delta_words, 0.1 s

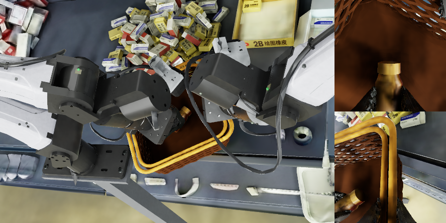R -148 627 406, -51 64 58, 85 46 24, 13. L -234 649 384, 30 91 30, 72 -1 -69, 24. Camera 699, -31 81 50, 93 36 0

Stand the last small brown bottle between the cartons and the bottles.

R left 2 up 2 tipleft 1 close 13 L left 4 away 1 tipleft 1 close 24
